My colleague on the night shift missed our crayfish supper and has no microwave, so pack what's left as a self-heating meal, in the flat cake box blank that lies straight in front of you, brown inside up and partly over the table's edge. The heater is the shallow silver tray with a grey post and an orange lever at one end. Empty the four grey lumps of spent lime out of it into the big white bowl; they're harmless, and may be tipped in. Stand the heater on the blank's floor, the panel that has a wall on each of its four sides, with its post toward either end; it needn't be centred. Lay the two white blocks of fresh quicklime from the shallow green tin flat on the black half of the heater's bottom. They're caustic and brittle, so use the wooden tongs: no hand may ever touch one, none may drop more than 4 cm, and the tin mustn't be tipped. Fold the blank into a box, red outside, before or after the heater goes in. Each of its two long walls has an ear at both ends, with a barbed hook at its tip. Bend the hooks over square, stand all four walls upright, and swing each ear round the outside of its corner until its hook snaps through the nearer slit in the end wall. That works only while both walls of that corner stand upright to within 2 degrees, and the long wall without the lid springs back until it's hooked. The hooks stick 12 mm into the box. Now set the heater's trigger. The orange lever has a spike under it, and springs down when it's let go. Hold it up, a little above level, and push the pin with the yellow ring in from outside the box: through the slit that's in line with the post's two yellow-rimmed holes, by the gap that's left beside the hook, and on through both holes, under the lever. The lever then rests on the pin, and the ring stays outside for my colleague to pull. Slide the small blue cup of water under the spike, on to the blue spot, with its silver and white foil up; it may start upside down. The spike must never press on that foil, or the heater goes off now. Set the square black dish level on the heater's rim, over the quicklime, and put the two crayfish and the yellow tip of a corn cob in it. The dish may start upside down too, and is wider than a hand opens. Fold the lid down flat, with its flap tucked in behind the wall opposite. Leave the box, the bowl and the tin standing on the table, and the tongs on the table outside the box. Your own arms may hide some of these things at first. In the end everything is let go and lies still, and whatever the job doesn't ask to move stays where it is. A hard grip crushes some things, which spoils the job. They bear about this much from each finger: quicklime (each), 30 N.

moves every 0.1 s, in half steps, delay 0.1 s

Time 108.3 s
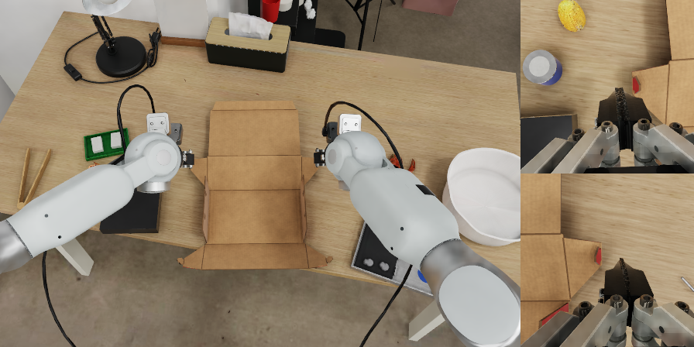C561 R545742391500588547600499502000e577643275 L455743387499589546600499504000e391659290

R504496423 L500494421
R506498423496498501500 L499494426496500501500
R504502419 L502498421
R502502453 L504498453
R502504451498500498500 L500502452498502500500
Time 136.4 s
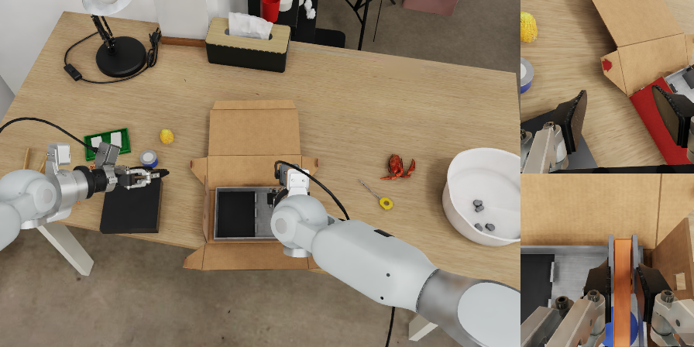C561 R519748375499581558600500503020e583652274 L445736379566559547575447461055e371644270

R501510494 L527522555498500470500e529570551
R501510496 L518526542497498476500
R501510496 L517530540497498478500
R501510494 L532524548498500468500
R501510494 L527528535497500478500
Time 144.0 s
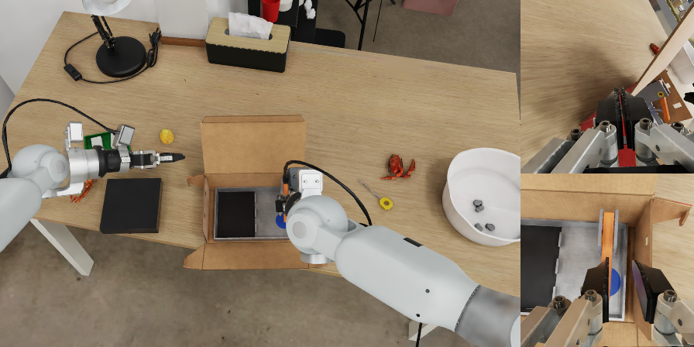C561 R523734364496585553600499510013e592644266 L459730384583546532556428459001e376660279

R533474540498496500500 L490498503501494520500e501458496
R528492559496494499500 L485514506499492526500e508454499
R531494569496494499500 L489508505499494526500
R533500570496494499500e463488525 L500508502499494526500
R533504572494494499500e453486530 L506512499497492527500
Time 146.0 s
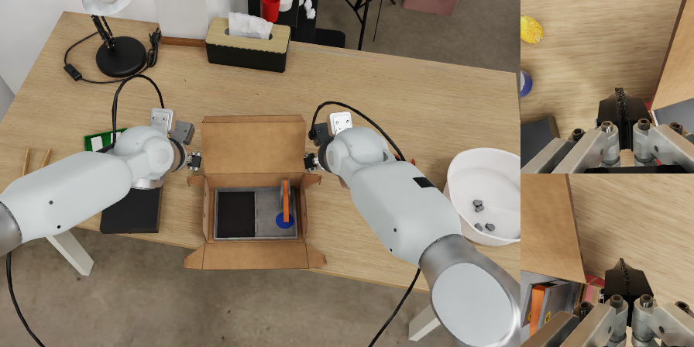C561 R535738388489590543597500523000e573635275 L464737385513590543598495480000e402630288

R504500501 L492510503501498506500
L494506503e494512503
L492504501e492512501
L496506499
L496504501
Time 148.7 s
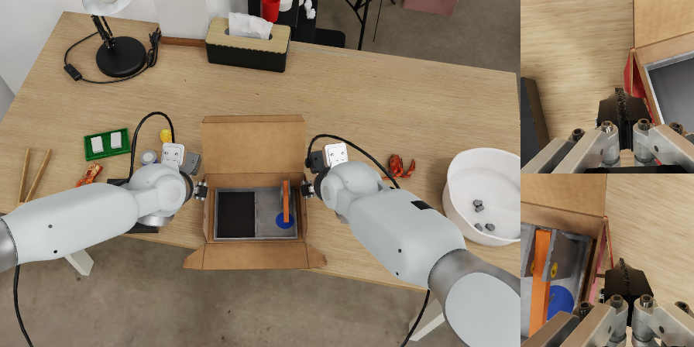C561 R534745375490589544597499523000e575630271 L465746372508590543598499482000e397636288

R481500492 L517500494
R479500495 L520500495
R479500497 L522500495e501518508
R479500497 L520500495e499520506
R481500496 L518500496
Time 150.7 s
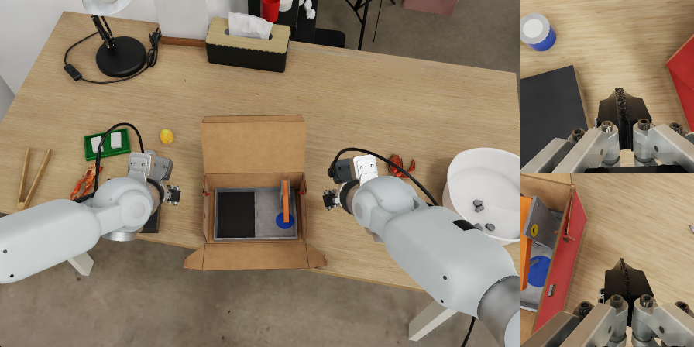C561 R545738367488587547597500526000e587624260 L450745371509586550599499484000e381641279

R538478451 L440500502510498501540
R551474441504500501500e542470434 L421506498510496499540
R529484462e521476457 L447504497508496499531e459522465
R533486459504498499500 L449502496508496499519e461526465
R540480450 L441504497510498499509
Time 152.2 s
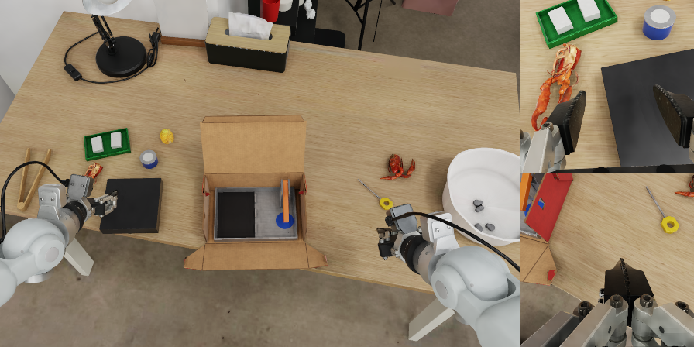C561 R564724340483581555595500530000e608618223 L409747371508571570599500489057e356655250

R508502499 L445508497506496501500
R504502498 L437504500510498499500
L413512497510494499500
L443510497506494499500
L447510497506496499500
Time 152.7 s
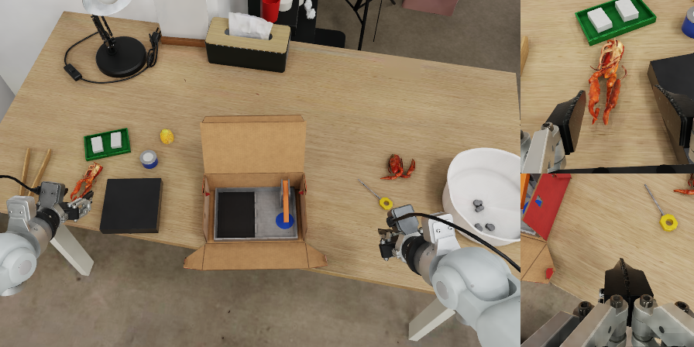C561 R565724339483582555595499530000e607616224 L394748371506566575600500492057e352659241

Re489488505 L437506500510498499500
Re489488505 L411514497510494501500
L441512497504494501500
L445510497506496501500
L436506500510498499500e495514474
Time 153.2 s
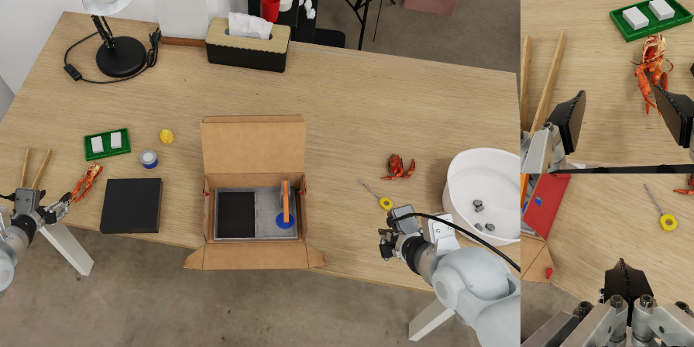C561 R565724339483582555595499530000e606615224 L382749371506560580600500493057e350662235

L411516495510494499500
L439510498506494501500
L446510501506496501500
L442508505508498499500
L428516501506494501500
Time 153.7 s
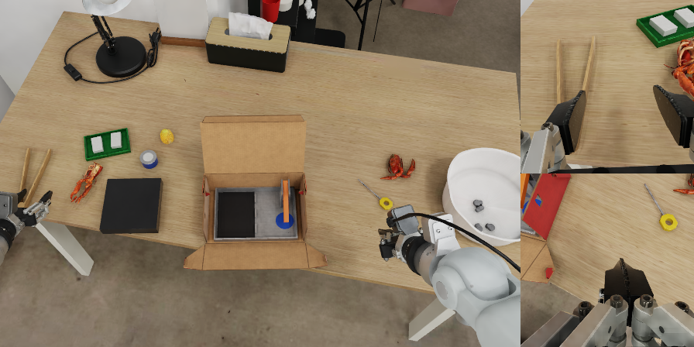C561 R565724339483582555595499530000e606615224 L369750372506553585600498494057e350664232

L437514500506494501500
L463514509
Re493492505 L478518517502498502500
Re493492505 L488514520
L485516512
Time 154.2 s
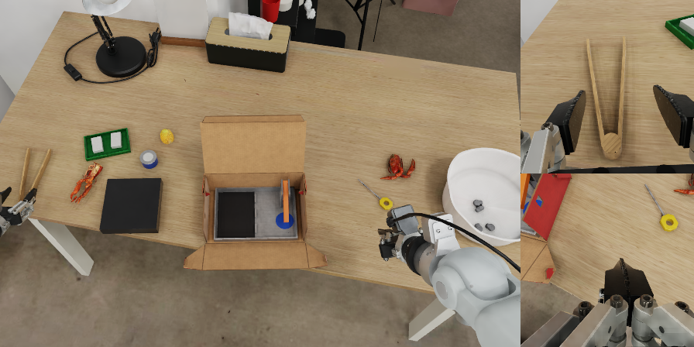C561 R565724339483582555595499530000e605614225 L359752375503549587600498497057e350663235

L485512510502498502500
L487512510
L489514507
L487512510
L489508507
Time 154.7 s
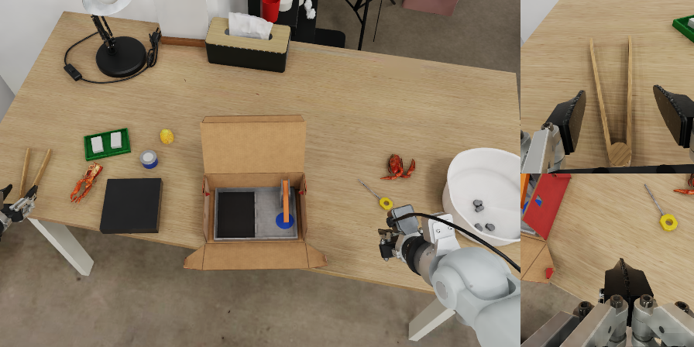C561 R565724339483582555595499530000e605614225 L358754378503548588600499497057e352663240

L492506501e500510500
L494504499e497510494
L494502499
L492502497
L492502497
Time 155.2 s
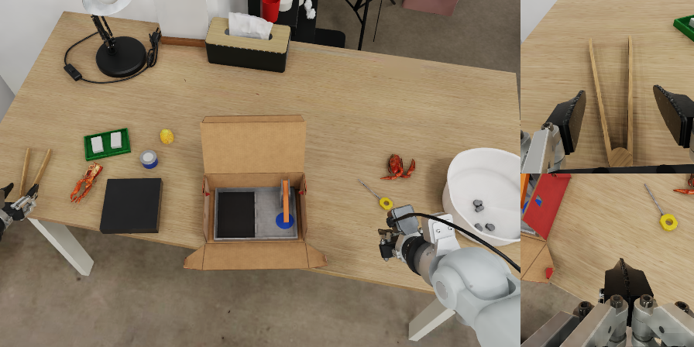C561 R565724339483582555595499530000e605614225 L358755379503548588600499497057e352664241

L494500499
hold
hold
hold
hold
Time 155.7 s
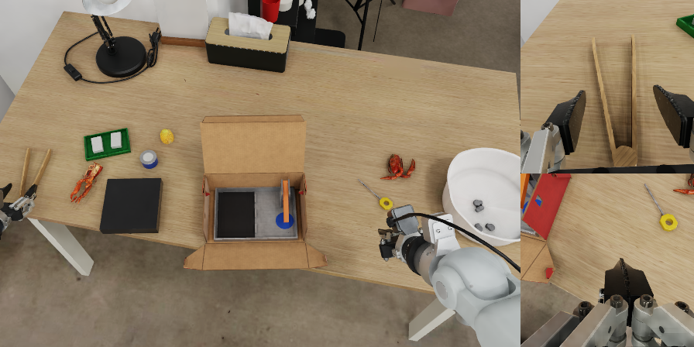C561 R565724339483582555595499530000e605614225 L357755379503548588600499497057e352664241

hold
L500510514502500500500
L501516526
L506518528
L503514522
L500512518
L502510516
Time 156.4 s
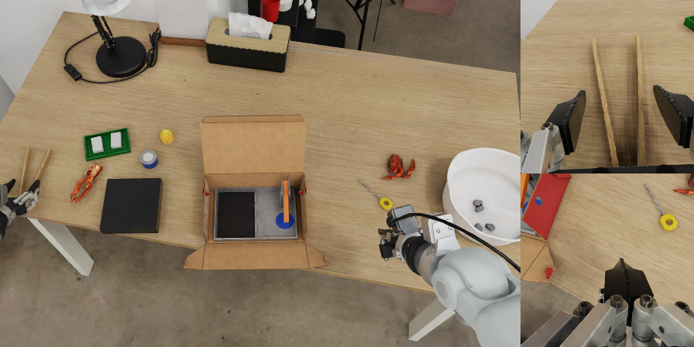C561 R565724339483582555595499530000e605614225 L357758384502547588600499498057e354665248

L502508516
L504506514
L504506516
L504506514
L503502508500500500477
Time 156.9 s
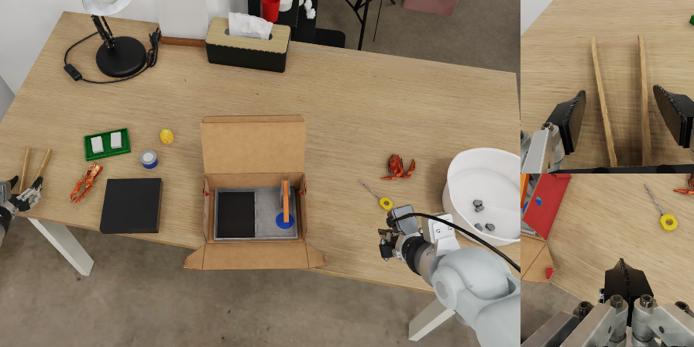C561 R565724339483582555595499530000e605614225 L356760387502547588600499498057e356666252

L504500503500500500477
L504500501500502498483
L504500501500502498495
hold
L504500501
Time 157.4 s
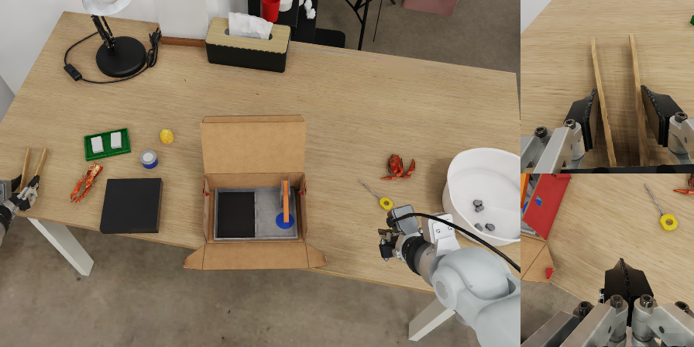C561 R565724339483582555595499530000e605614225 L356761388503547588600499498036e356666252

L504500501
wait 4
L502466500498498500500
L502432500494496499500
L536416514485488496500
L572424523477484495500
L602436527479490495500
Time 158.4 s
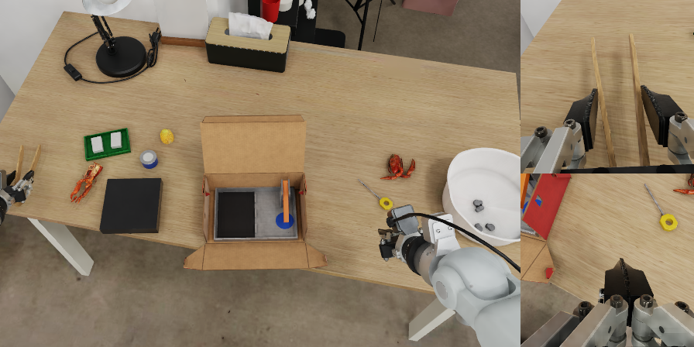C561 R565724339483582555595499530000e605614225 L359752388496557582600498505036e355663249

L588450525483490496500
L569468517483490496500e516496534
L569472517484492498500e521498540
L571474519483490496500
L571476517481490496500
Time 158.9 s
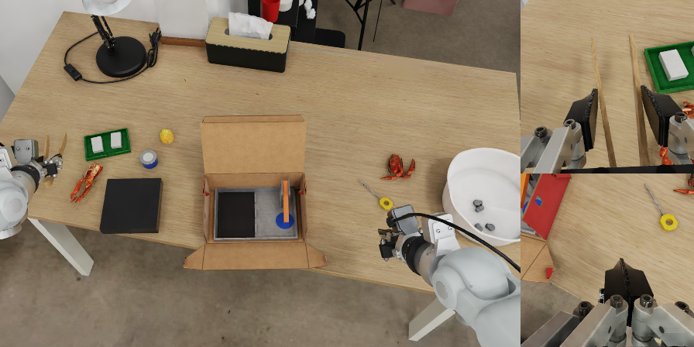C561 R565724339483582555595499530000e605614225 L379743392491571570599497516036e359659257

L563472520484490498500
L555474521486490500500
L549482518488490500500
L536484516490492499500
L515488510494496499500
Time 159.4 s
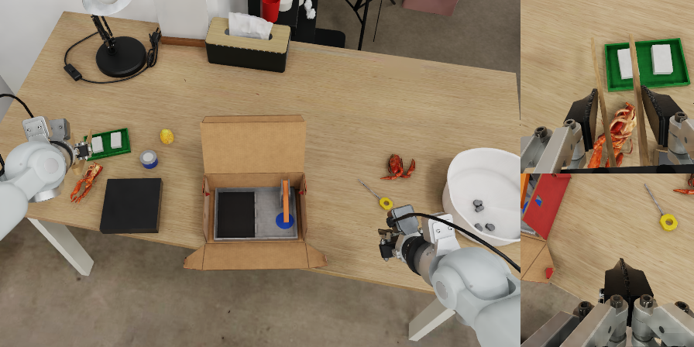C561 R565724339483582555595499530000e605614225 L395739395487581557597498525036e368656270

L505500507496496501500
L502512504496494501500
L510518503494496501500
L506516503494496499500
L502514504
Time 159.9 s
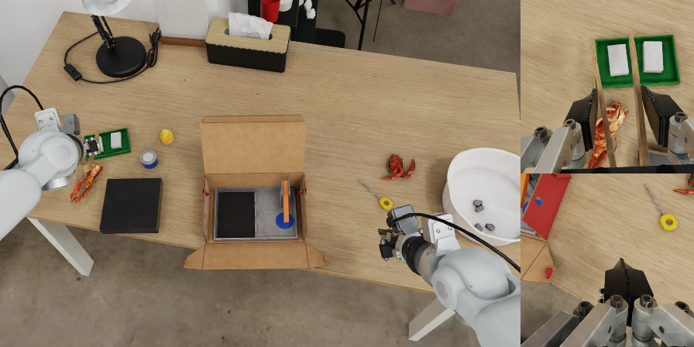C561 R565724339483582555595499530000e605614225 L398741396486584553596498528036e373655275

L502512502496496501500
L504514501
L506512503496498501500
L500508500e511490509
L496502501e507488505
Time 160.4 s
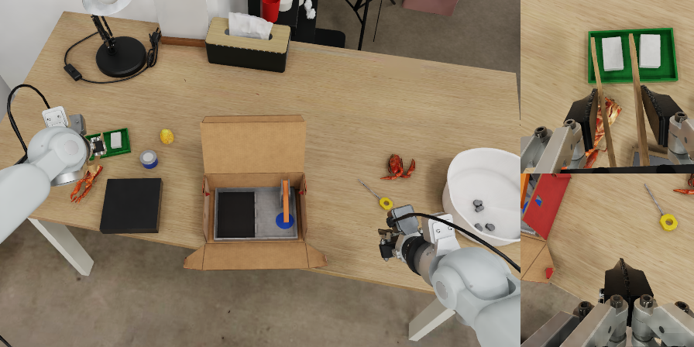C561 R565724339483582555595499530000e605614225 L400744396486586549595499530036e376656278

L492496503
L494496503
L498496502
L498496502
hold
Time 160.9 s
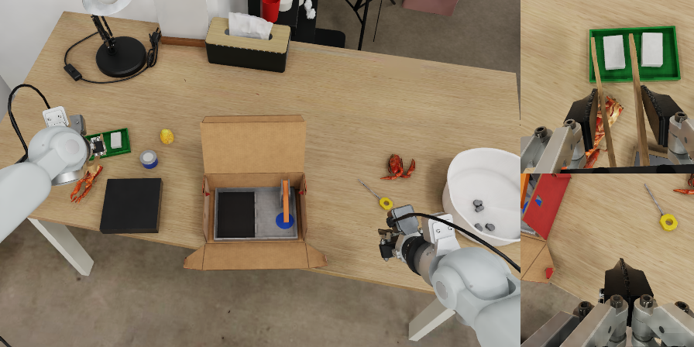C561 R565724339483582555595499530000e605614225 L400744396485586549595499530036e376654279

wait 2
L500512502502500498500
L500522502502502498500
L498530496
L496526497
L498520496
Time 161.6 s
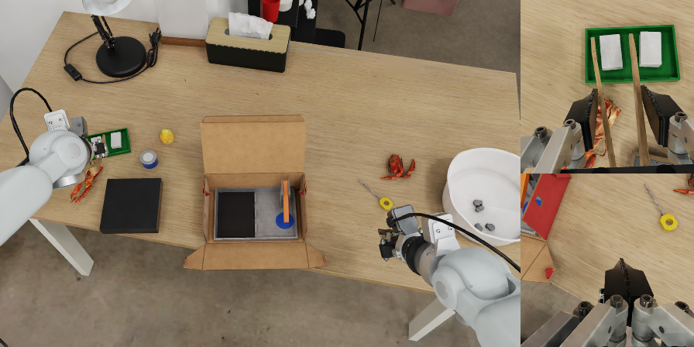C561 R565724339483582555595499530000e605614225 L400747397487586550596498529036e376655279

L498520498
L500520498
L500520498
L500514498
L500510498500502498476
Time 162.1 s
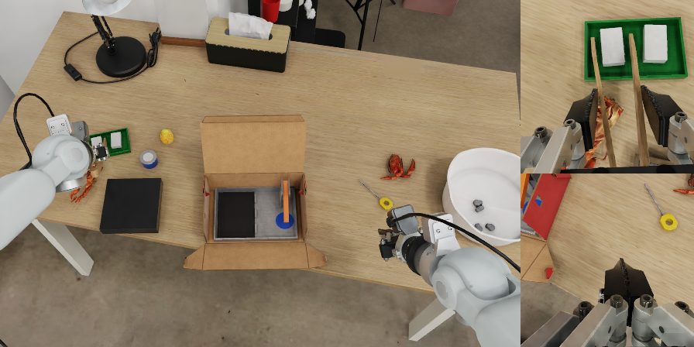C561 R565724339483582555595499530000e605614225 L400751397487586550596498529036e377657279

L500506498500502498476e502492502
L496504497498500500482e502492502
L494506497498500502485
L498504496498500502485
L499504496500500500485
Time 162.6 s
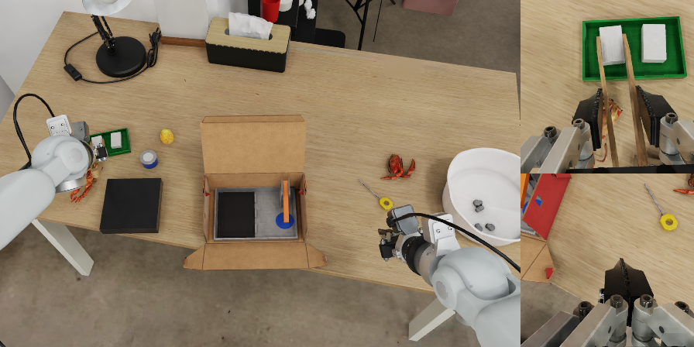C561 R565724339483582555595499530000e605614225 L400751397488586550596497529027e377656279

L499504496
L500504498
L500504498
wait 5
L505466495
L511428491498504500490
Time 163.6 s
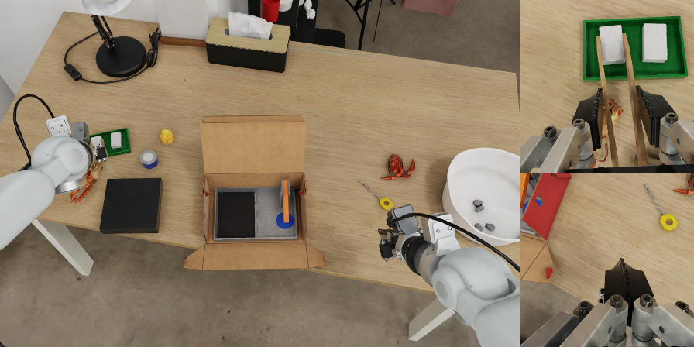C561 R565724339483582555595499530000e605614225 L400751396487586550596497529027e377655279

L544412482502508500490
L571418473506508499490
L584444463504510498490
L575452468502510498490
L559458472502508500490
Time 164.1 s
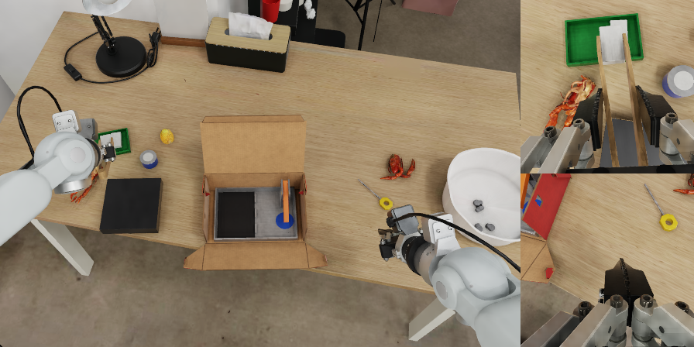C561 R565724339483582555595499530000e605614225 L411737388490586550597498523027e374650275

L561458474504508499490
L563460472504506498490
L563460472504506498490
L563462472504508499490e498502498
L565464470502508500490e500504500
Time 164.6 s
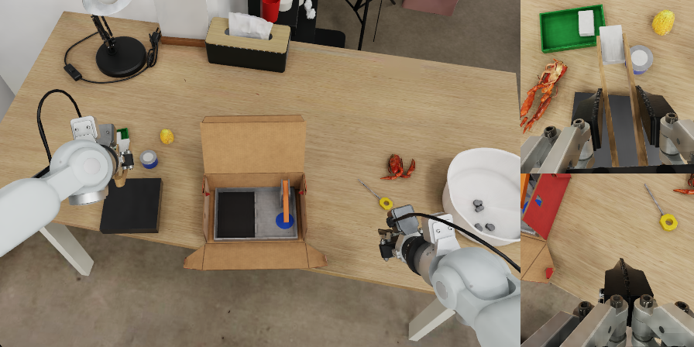C561 R565724339483582555595499530000e605614225 L425729380492586551598498518027e374647274

L565468470502506498490
L565470470502506498490
L569470469504508498490
L567470471504508499490
L566476467502508500490e510508513
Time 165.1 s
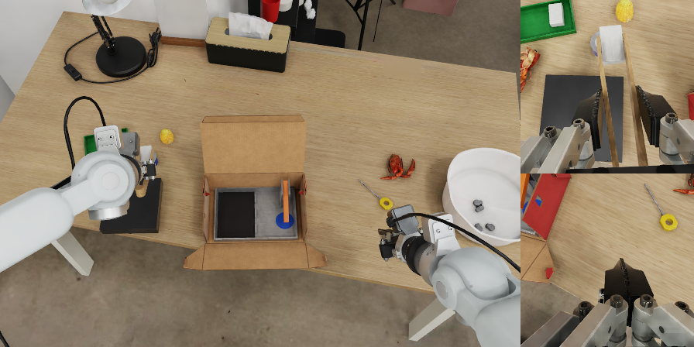C561 R565724339483582555595499530000e605614225 L440724372496586551599498513027e375646275

L568476467502508500490e510514515
L568482467502506498490
L570486465502508498490
L568488465502508498490
L564490466502506500490
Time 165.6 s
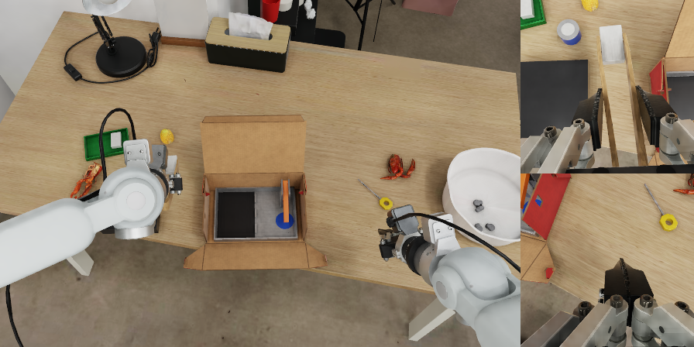C561 R565724339483582555595499530000e605614225 L455721363498586551600498507027e378647279

L566490465502506500490e523508521
L568492465502508500490e525510523
L568498465502508498490
L566500465
L566500463
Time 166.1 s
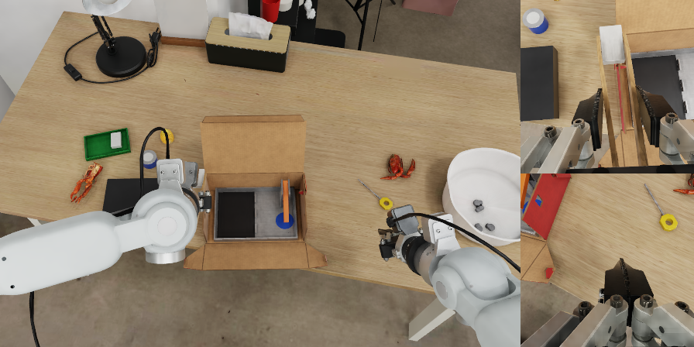C561 R565724339483582555595499530000e605614225 L470721354501586551600498502027e385647284

L566500465
L562514468
L560526468
L549528472
L528540496
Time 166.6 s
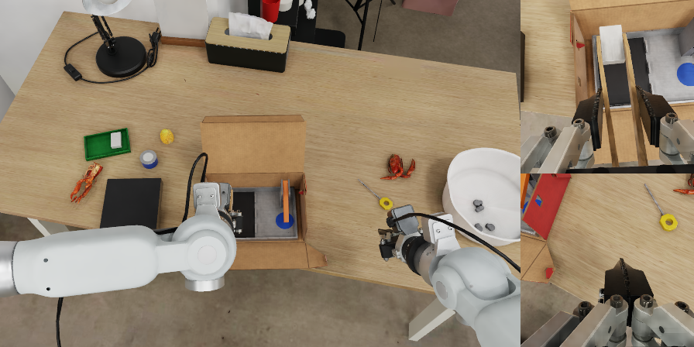C561 R565724339483582555595499530000e605614225 L485726345501586552600498501027e395648291

L511550521
L501554526
L502536518
L504526518
L507520521
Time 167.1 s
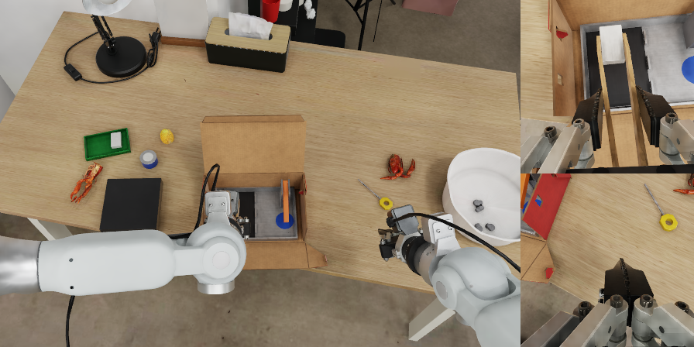C561 R565724339483582555595499530000e605614225 L487737348501586551600498501027e399652293

L505518522
L504512518
L504510516
L504508514
L504508512
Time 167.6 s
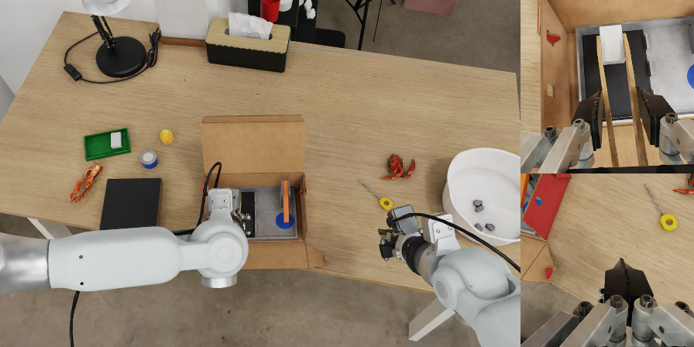C561 R565724339483582555595499530000e605614225 L488742352501586551600498501027e401655294

L505506511
L506506513
L503502510
L503498506
L504496503
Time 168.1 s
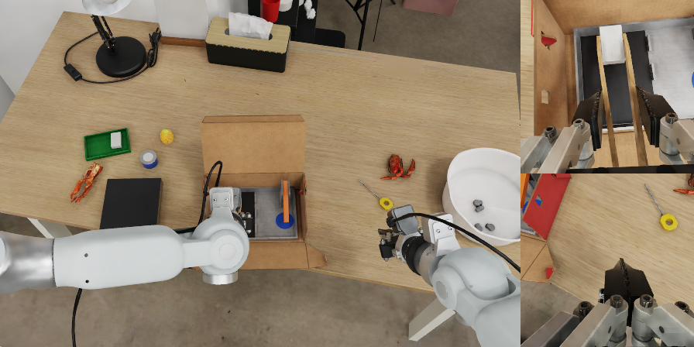C561 R565724339483582555595499530000e605614225 L488744354501586551600498501027e402656295

L504494503
L504494503
L504494503
L502494504
L502496504
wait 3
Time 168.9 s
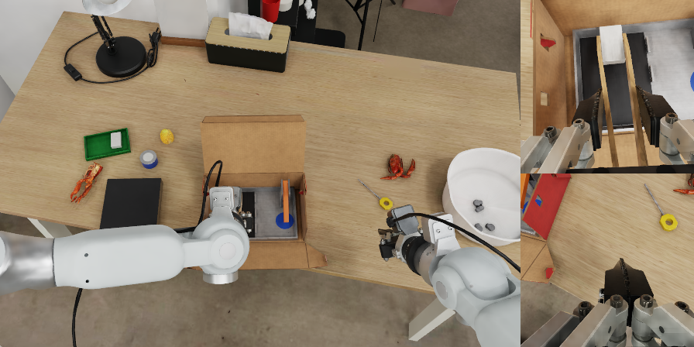C561 R565724339483582555595499530000e605614225 L488744354501586552600498501027e402656295

hold
L500510500
L500520500
L498526496
L498524496
L498520498
L498518498
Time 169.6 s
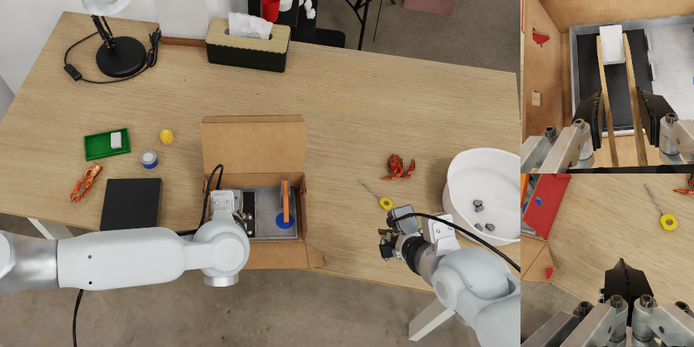C561 R565724339483582555595499530000e605614225 L489747354502585552600497501027e402658295

L498520498
L498518498
L498514496500500500514
L498506498500500500508
L498504496500500500506
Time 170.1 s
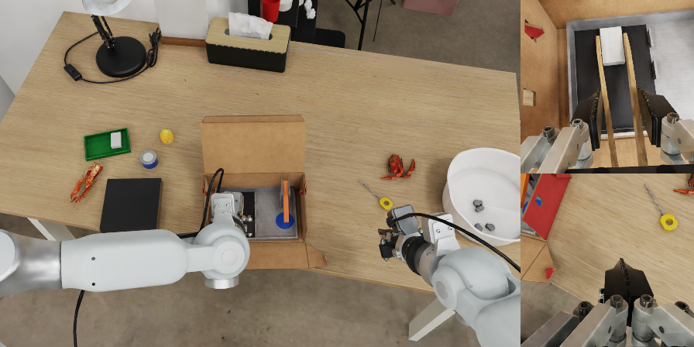C561 R565724339483582555595499530000e605614225 L489750355502585553600497501032e403659296

L498504496
L498504496
L498506496
L498504498
hold
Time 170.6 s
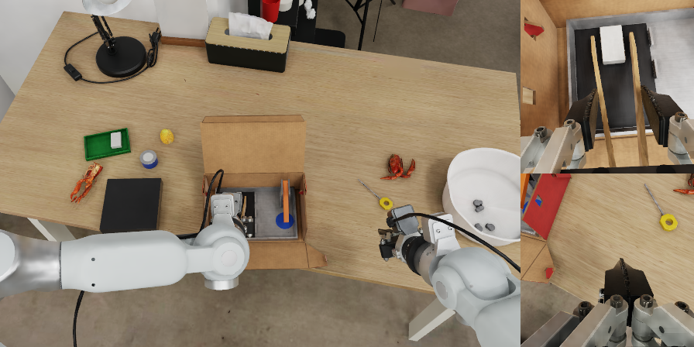C561 R565724339483582555595499530000e605614225 L488750354502585553600497501036e402659295

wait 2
L500462500
L500424500
L503388506502498500500
L501380506502494500500
L475408509e472478483
